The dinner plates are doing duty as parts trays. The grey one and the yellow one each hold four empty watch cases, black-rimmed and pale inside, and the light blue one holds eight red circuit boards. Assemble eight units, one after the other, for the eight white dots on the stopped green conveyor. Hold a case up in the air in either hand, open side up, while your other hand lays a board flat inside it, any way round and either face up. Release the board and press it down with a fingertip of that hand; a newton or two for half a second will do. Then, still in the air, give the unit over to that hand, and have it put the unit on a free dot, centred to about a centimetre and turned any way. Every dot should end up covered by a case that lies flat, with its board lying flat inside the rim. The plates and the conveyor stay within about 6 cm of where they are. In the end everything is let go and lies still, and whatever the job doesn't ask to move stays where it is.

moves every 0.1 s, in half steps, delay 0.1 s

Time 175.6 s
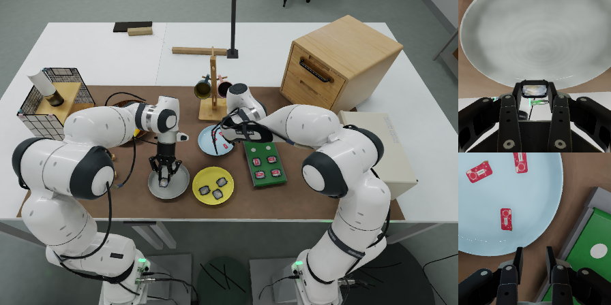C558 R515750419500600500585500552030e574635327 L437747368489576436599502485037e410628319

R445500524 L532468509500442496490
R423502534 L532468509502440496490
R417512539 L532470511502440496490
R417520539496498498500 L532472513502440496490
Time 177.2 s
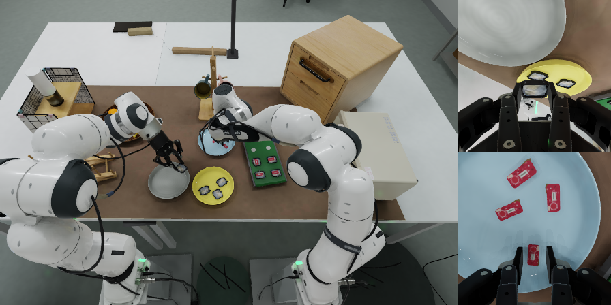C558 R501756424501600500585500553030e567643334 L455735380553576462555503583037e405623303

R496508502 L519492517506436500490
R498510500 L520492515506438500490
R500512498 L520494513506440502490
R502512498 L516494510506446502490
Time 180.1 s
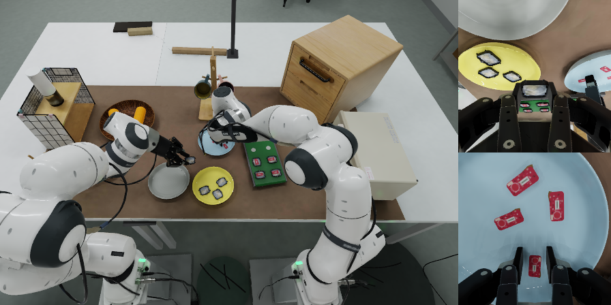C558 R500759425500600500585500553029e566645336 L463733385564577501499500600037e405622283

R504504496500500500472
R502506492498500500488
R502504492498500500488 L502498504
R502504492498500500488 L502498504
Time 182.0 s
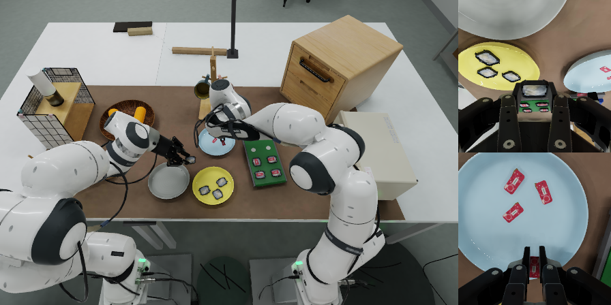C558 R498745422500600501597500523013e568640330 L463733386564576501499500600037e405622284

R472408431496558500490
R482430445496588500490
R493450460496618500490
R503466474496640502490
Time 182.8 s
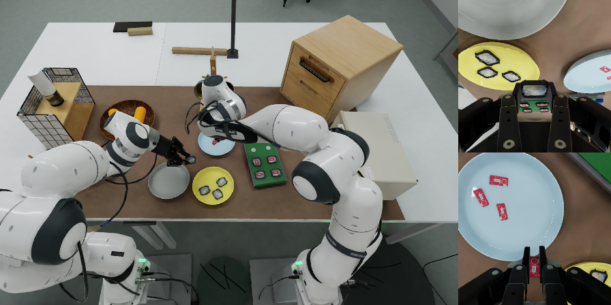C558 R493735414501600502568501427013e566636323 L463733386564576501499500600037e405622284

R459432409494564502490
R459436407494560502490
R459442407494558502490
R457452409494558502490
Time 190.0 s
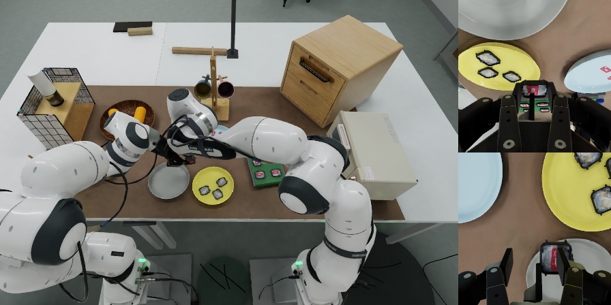C558 R466733393501600500500500400053e556639320 L463733386564577500499500600037e405622284

R500508504
R496508504
R494510504
R494510504
R494510504
R494510504
R496510504
R496510504
R496510504
R496508504
R496508504
R498508504 L502496500
R498508504 L502496502
R498508504 L504496502
R500506504 L504496502
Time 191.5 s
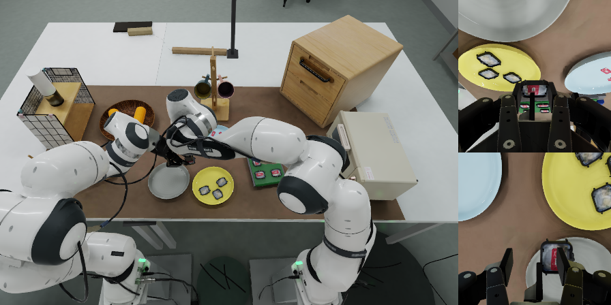C558 R465734393501600499501499400053e555640320 L462733386564577500499501600037e405622284

R500506504 L504496502
R500506502 L504496502
R502506502 L504496502
R502506502 L504496502
R502506502 L504496502
R502506502 L504496502
R502506502 L504496502
R502506502 L504496502
R506482502 L504496502
R508458500 L504496502
R512450498 L504496502
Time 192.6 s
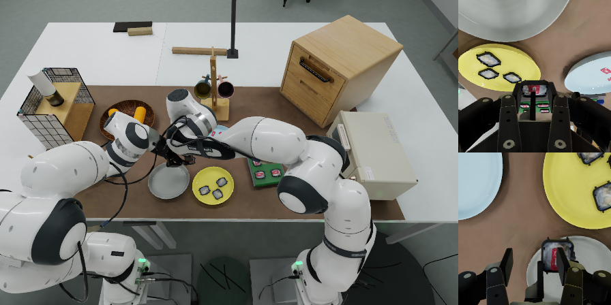C558 R464733393500600500500500400053e555640320 L463733386564577501499500600037e405622284

R518446493
R531456471 L500508494
R541464453 L496514492
R542476447 L492518494
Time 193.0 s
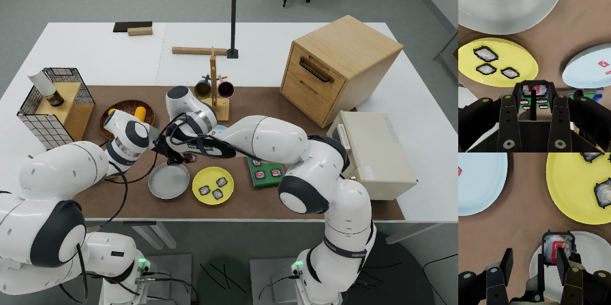C558 R464731394499600501501501400053e556639320 L464731387565576501499499600037e405622283

R542488445 L492518494
R537486455 L490516498
R535484461 L488514504
R533478467 L488508510
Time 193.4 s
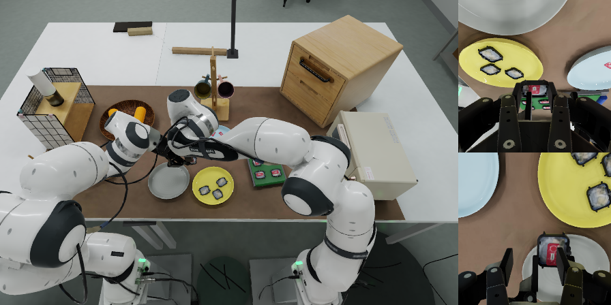C558 R465732390499600500502500400053e557637318 L464732384565576499500501600037e405622283

R533476469 L490506512
R531474471 L490504514
R531474471 L490502512
R525484473 L492502512
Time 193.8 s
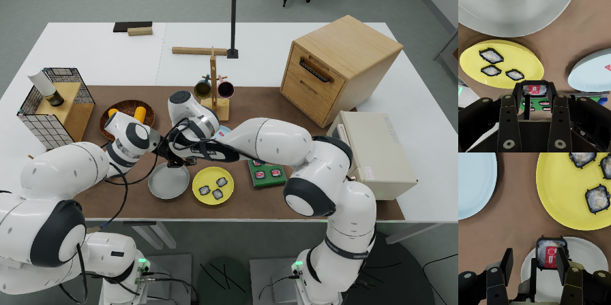C558 R467732389499600500502500400053e558636317 L464733385565576500499501600037e405622284

R512496484 L498500504
R502504500 L506498498
R494514512 L508498496
R487518520 L508498496
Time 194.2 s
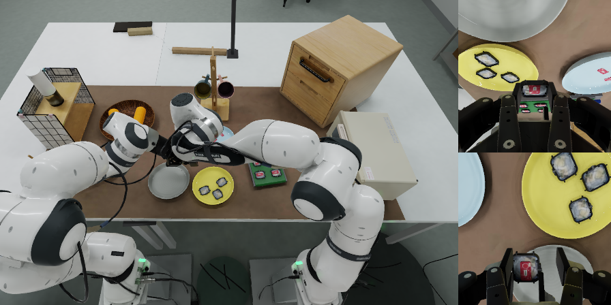C558 R471731384502600499502499400053e561634314 L462733386564577502497500600037e405622284

R483520521 L508498494
R479514525502502504500 L506500494
R477516527504502506500 L506500494
R473518527504502506500 L504500494
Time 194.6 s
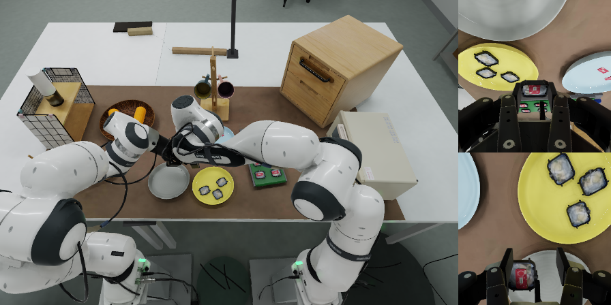C558 R472733383503600498502498400053e561634314 L462733386564577501498500600037e405622284

R473518529504502506500 L502500496
R473514529504502506500
R473510529504502506500
R473508529504502506500
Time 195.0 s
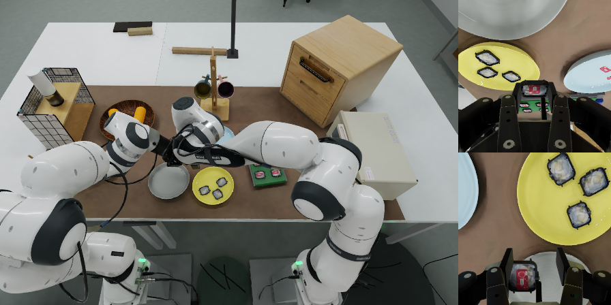C558 R472734383503600498502498400053e561634314 L463733386564576501499500600037e405622284

R473508529504502506500
R473508529504502506500
R475508527
R479506523
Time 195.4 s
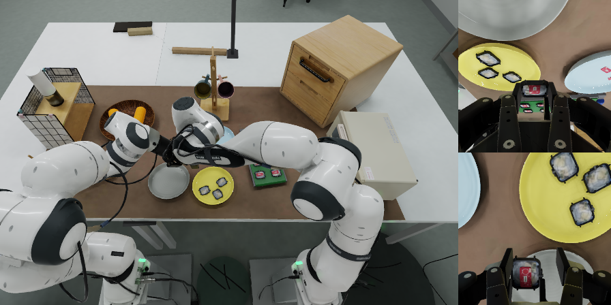C558 R471734384501600500501499400053e561634314 L463733386564577500499500600037e405622284

R485504518
R492498512
R498496504
R502494500
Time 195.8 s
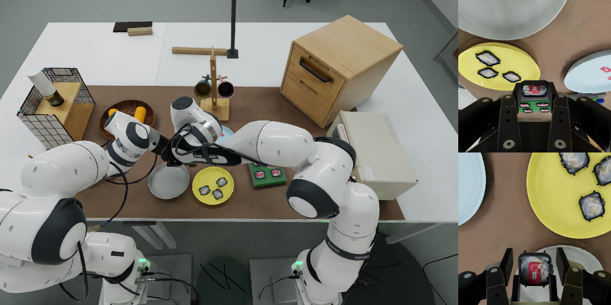C558 R468735387500600500501500400053e559636316 L463733386564577500499500600037e405622284

R504494496
R506496494
R506498492
R506498492
R506498492
R506498492
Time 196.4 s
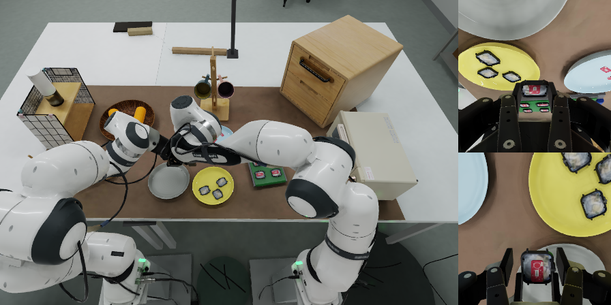C558 R468735387500600500500500400053e559636316 L463733386564577500499500600037e405622284

R504498494
R504498494
R502496496
R502496496
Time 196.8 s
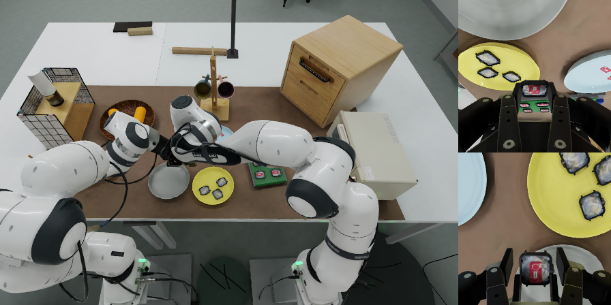C558 R468735387500600500500500400053e559636316 L463733386564577500499500600037e405622284

R502498498
R502500498500500500460
R502502498500500500460
R502502498500500500460
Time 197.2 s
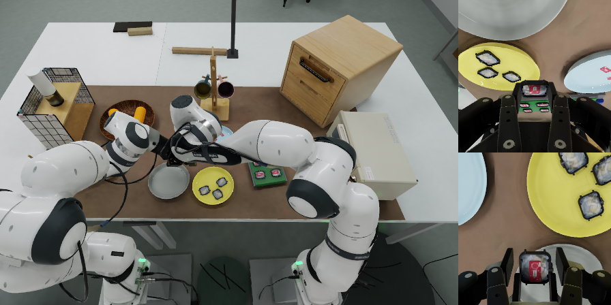C558 R468734387500600500500500400037e559635316 L463733386564577500499500600037e405622284

R502502498500500500464
R502502498500500500464
R502502498500500500464
hold
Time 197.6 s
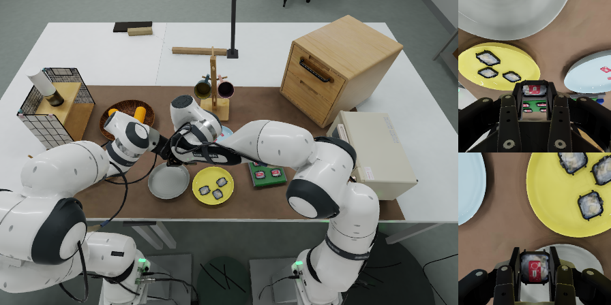C558 R469734386500600500500500400037e559635316 L463733386564576500499501600037e405622284

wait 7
L500498500502500500514
L500498500502500500512
L500498500502500500512
L500500500502500500506
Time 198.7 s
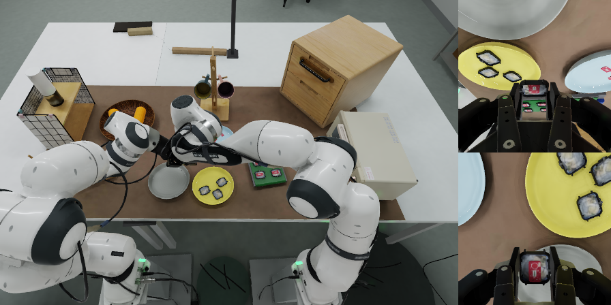C558 R469735386501600499500499400037e560635316 L463732386565576500499500600049e405622284

R514496508 L494502500
R530492511 L488502498
R555492522502490502490 L482500497
R575494530502482502490 L476498497
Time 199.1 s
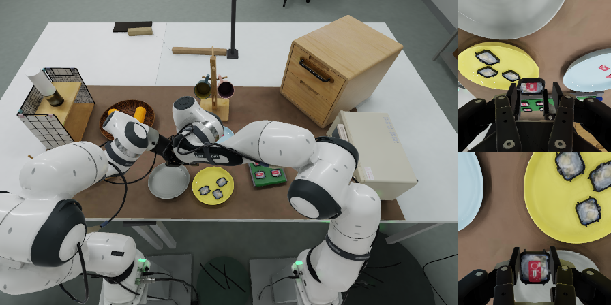C558 R472736386501600499501499400037e561634315 L462732386565576501499499600048e405622283

R575494532502480502490 L478496495
R579496536502472502490 L482498485
R579496536502466502490 L489498478496500502500
R573498534502466502490 L495500472
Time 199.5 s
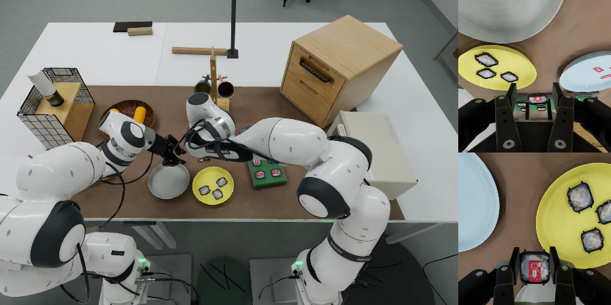C558 R485736391501600499514499401037e567631314 L459731387565576503498498600048e405622282

R575498538502464502490 L511506466496494502500
R579500540502460502490 L529510461496486502500
R573500538502462502490 L541512459496482500500
R575500542502462502490 L553516460498478500500
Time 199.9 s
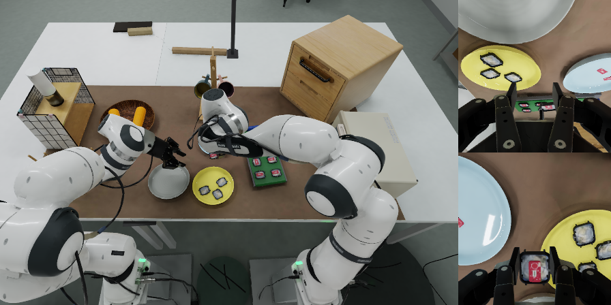C558 R497736396501600499531498405037e571629313 L461732383564576504494499600048e405622278

R577500542502460502490 L557518462498476500500
R571500542502462502490 L553518466498476502500
R547498529502426502490 L559520462498472502500
R523496519502390502490 L565524460498468502500
